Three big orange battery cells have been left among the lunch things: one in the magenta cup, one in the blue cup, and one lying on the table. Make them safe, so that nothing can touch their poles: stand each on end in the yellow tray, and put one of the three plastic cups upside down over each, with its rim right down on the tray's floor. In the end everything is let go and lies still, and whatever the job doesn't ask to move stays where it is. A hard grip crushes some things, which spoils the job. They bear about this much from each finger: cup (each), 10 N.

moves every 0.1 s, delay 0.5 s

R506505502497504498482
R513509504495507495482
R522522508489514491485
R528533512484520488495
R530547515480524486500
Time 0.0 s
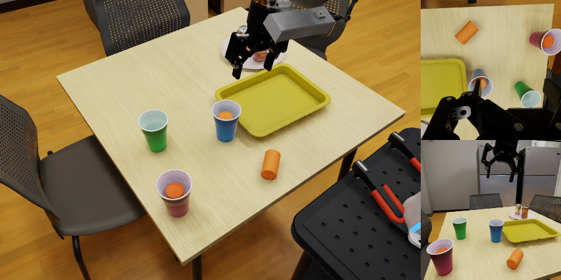C549 R524623404485598492417482448088e633525349

R529556516477526487500
R525565514475526488500
R523569513474526489500
R519572511473526491500
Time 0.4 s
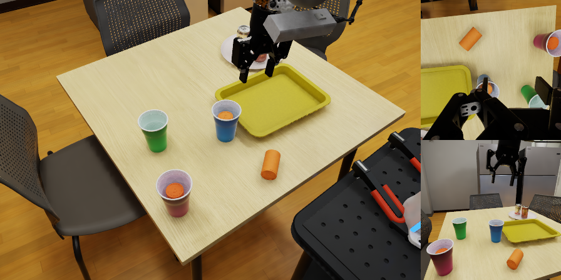C549 R528627405489599487412484455070e631525351

R516573510473525493500
R512574507473524495500
R509576504473523497500
R503570500477519499500
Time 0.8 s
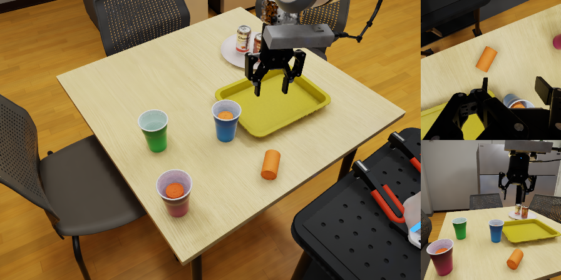C549 R539644409496595469402490481070e624526361

R499565498481515501500
R494551498487510502500
R491539499491507502500
R490522502496505502500
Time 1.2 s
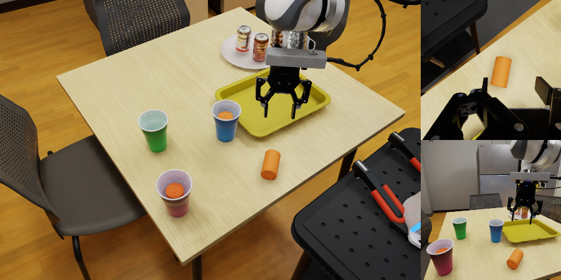C549 R547667411492584447400496508070e613533378

R490509504498503502500
R491501505500502502500
R492498505500502503500
R493497504
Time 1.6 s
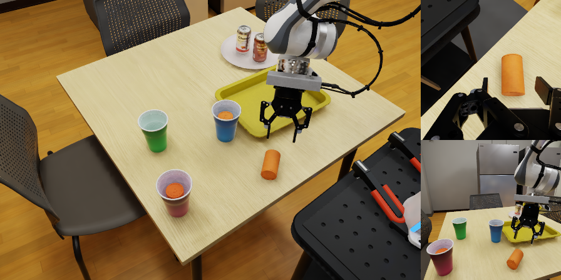C549 R550685409485573434403501523070e606543393

R494498503
R496499502
R498499502
hold
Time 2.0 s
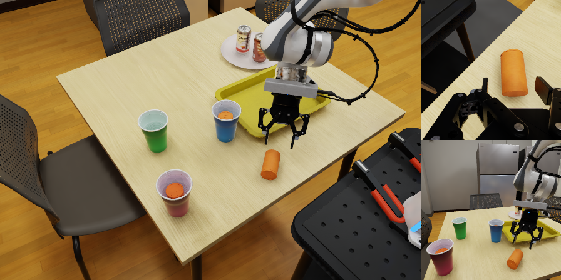C549 R549691408484571431403502525070e604547397

hold
hold
hold
hold
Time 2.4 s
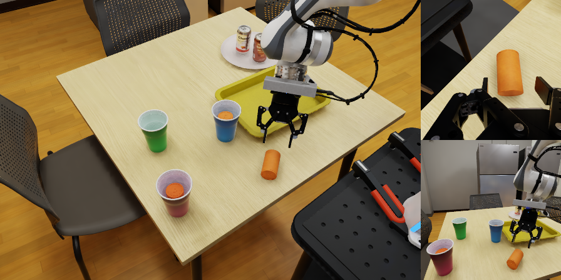C549 R548690409481571432404500527070e604547397

R497509493
R494518486
R492530477
R491539471
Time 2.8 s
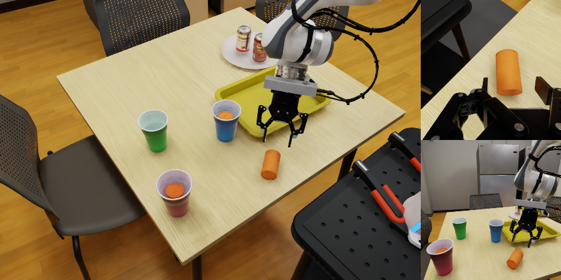C549 R548690409481570432404500527070e604547398

R494536471
R497530475
R500518485501499498460
R502508493501499499460
R502502498502500499460
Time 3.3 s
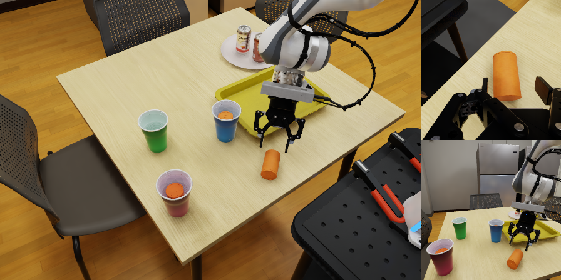C549 R545695406480570431404499528070e602549399

R502500499502500499460
R502500499502500499460
R502500499502500499460
R502500499502500499460
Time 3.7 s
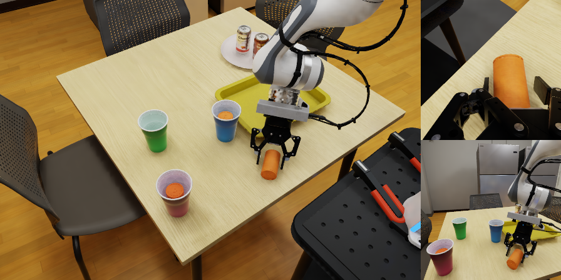C549 R543703399481569431404500527062e598554401

R503500499501500499460
R503500499
R504500499
R504500499
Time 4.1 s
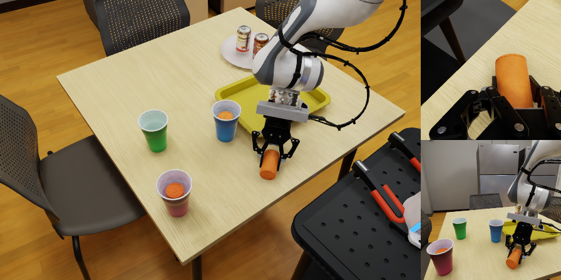C549 R543703399480570431404500527047e598554401

R504500499
R503490499
R502480500
R503457507506502498490
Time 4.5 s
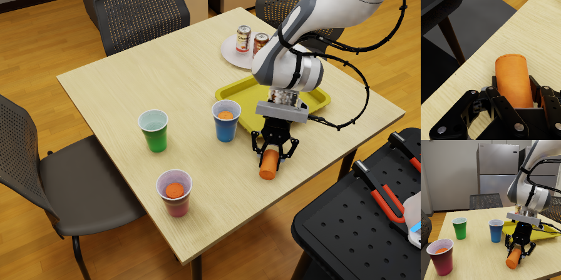C549 R543703399481570432404500527047e598554401

R505436514511504497490
R510425524519508493490
R516422531524510490490
R524431540529512487490
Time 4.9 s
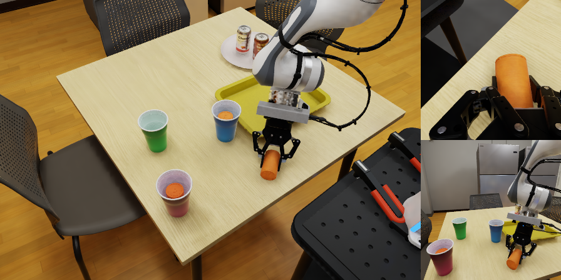C549 R544703399481571432404500527047e598552399

R529441545531513486490
R533455553532514484490
R534465558531514483490
R535477564530515482490
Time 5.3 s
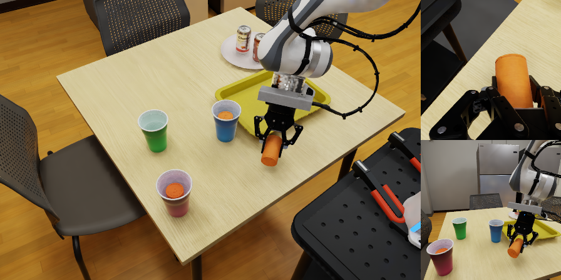C549 R544693403479577439405499531047e602544392

R534485569530515481490
R533494572529516480490
R531500574529516479490
R528508574528516478490
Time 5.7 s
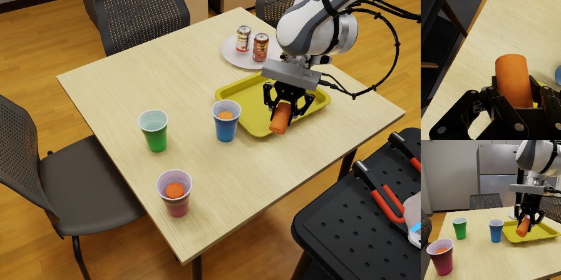C549 R550675418485594469410500543047e615531374

R525515577528516477490
R523524576527516474490
R522529576527516472490
R516537569524514474490
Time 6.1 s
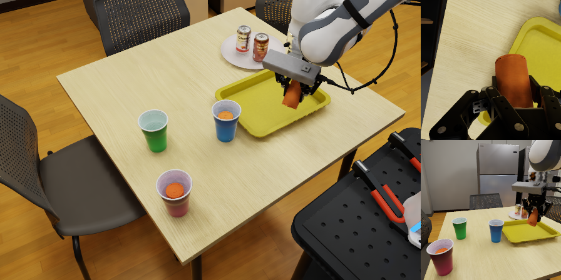C549 R561669438502600502417501556047e620528370

R512543563522512476490
R507541552517509481490
R505537544514506484490
R502522535510503489490
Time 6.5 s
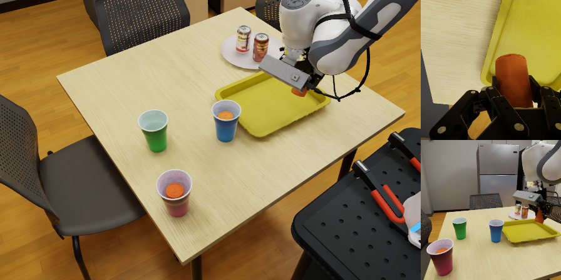C549 R571671455524593527427500568047e615531376

R501510529508501492490
R500500524506500495490
R500495521505500496490
R501494518505500496490
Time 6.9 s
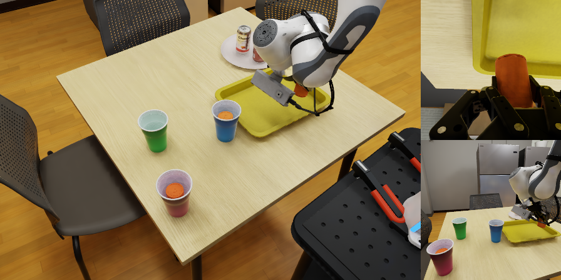C549 R577684468549578538437501578047e598543386

R501495516504500496490
R501499513503500497490
R500502509
R500503505
